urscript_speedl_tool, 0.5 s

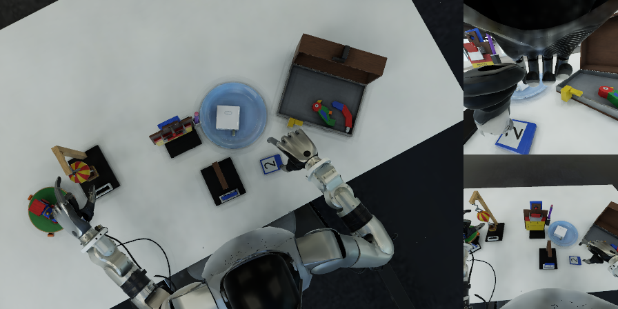R 121 1271 88, -43 90 -9, 43 12 -89, 61, tips -11 -55 139, -13 -131 135, 5 -76 88, 19 -80 86, 30 -85 75. L -360 1189 7, 13 32 94, -86 -43 26, 66, tips -9 59 138, -10 140 133, 7 79 84, 22 81 85, 36 82 77. Camera 1339, 0 100 7, 100 0 0

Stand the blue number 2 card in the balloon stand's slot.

speedl(in_tool([0.031, 0.025, 0.018, -0.08, -0.08, 0.14]), a=5) # right
rq_move(58) # right
set_thumb([0.000, 0.000, 0.000]) # right
set_index([0.000, 0.000, 0.000]) # right
set_middle([0.000, 0.000, 0.000]) # right
set_ring([0.000, 0.000, 0.000]) # right
set_little([0.000, 0.000, 0.000]) # right
speedl(in_tool([-0.003, 0.001, -0.016, 0.00, 0.00, 0.00]), a=5) # left
rq_move(47) # left
set_thumb([0.000, 0.000, 0.000]) # left
set_index([0.000, 0.000, 0.000]) # left
set_middle([0.000, 0.000, 0.000]) # left
set_ring([0.000, 0.000, 0.000]) # left
set_little([0.000, 0.000, 0.000]) # left
